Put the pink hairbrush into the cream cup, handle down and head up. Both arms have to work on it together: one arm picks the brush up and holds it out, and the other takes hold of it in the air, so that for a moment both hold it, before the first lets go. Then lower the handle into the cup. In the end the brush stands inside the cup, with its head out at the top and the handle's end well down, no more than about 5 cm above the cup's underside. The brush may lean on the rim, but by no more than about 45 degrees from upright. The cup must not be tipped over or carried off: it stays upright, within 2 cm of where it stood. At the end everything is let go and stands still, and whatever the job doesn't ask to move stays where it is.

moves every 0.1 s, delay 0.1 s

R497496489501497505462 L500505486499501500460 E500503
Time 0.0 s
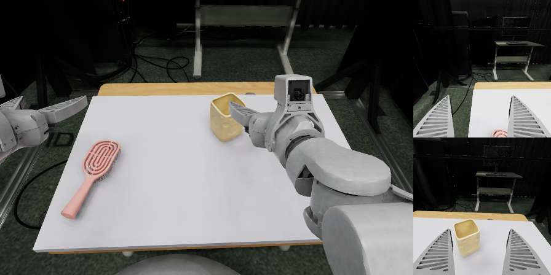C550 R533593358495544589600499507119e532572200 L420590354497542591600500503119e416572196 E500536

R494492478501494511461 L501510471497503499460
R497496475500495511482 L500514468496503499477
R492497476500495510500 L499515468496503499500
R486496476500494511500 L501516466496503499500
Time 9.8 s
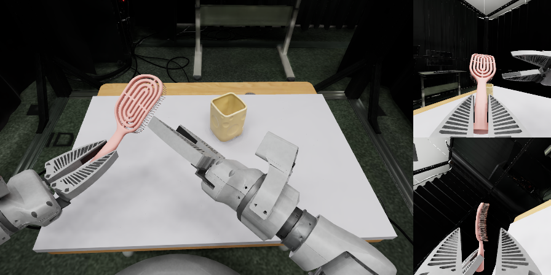C550 R485579326425494566539576551080e530576190 L455597326570502571571500430027e398571183 E500536

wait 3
R489499510499503499491
R479497520499505499491
R476495521499504499500
R484497516499503499500
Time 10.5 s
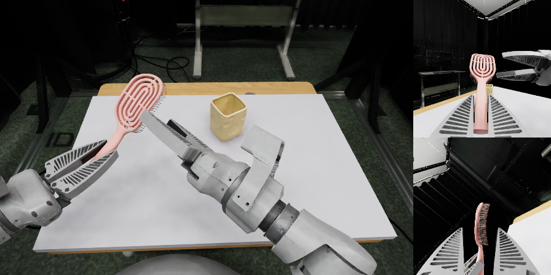C550 R479579331428496569542577549070e526575190 L455596326571501571571500429027e398571183 E500536

R488498513
R489500513e501498505
R490500512500502499500e503499504
R496500510
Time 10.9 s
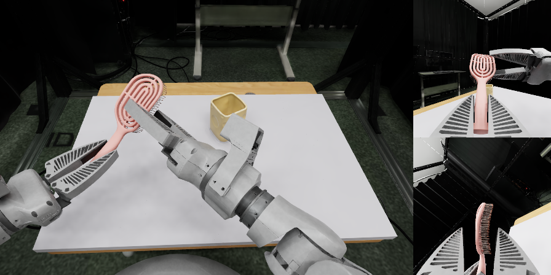C550 R473578336429496571543577547070e524574193 L455596326571501571571500429027e398571183 E500536

R496500507
R497500505
R496500505499500500490
R496501506499500500490
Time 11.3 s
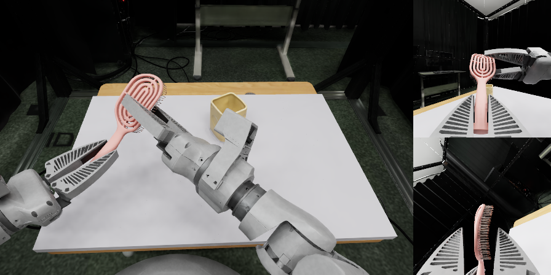C550 R472578338430497571544576547067e524573194 L455596326571501571571500429027e398571183 E500536

R495500506e506500503
R495500505e506501502
R501502505
R501501502500501500460
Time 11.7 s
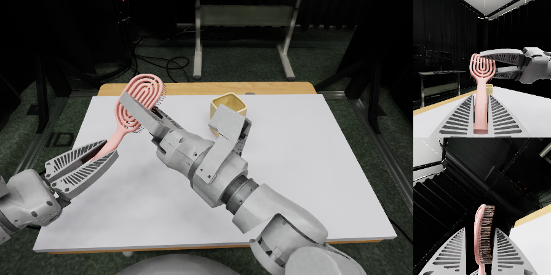C550 R469578340430497571544577547059e525573196 L455596326571501571571500429027e398571183 E500536

R500501501500501500460
R500501500500500500462
R499501499500500500467
R499501499500500500467
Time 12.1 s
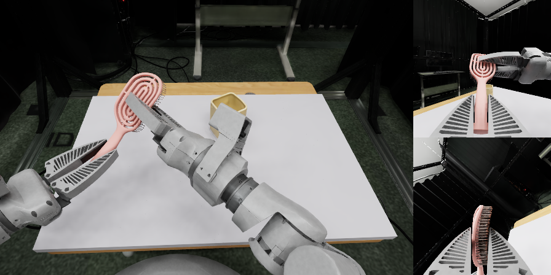C550 R470577341430497572544577546035e525573196 L455596326571501571571500429027e398571183 E500536

R500501500500500500467
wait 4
L500500500500500500529
L500500500500500500529
L500500500500500500525
hold
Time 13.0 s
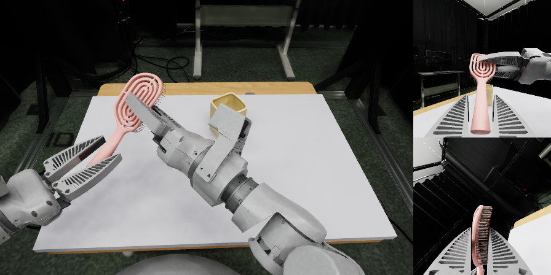C550 R470578341430497572544577547035e525573196 L455596326571501571571500429052e398571183 E500536

hold
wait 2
L488499490
L477498480
L474501479
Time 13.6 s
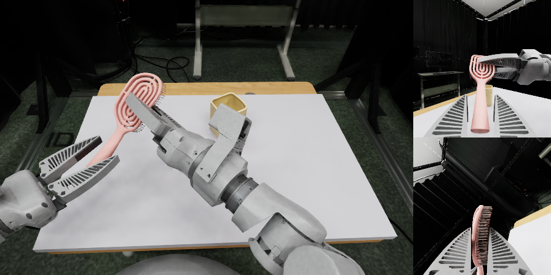C550 R470578341430497572544577547035e524573196 L453595324571500571571500429055e396571181 E500536

L475501478
L472497478
L471496477
R509497507500501498490e511501505 L472494478
